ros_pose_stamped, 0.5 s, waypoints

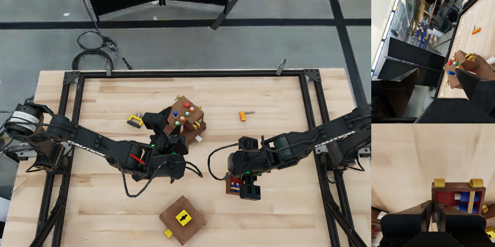R -48 -132 75, 3 43 -90, -100 6 0, 4. L 83 64 203, 91 -36 -21, -32 -30 -90, 77. Camera -309 19 1022, 42 1 -91, -1 -100 -1
right_pose: {position: {x: -0.0481, y: -0.1323, z: 0.0754}, orientation: {x: -0.669, y: 0.711, z: 0.149, w: 0.160}}
right_gripper: {position: 0.0040}
left_pose: {position: {x: 0.0831, y: 0.0635, z: 0.2031}, orientation: {x: -0.556, y: 0.542, z: -0.583, w: 0.240}}
left_gripper: {position: 0.0767}

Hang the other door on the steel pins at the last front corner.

right_pose: {position: {x: -0.0338, y: -0.1519, z: 0.1330}, orientation: {x: -0.782, y: 0.511, z: 0.216, w: 0.285}}
right_gripper: {position: 0.0000}
left_pose: {position: {x: 0.0831, y: 0.0636, z: 0.2030}, orientation: {x: -0.556, y: 0.542, z: -0.583, w: 0.240}}
left_gripper: {position: 0.0778}
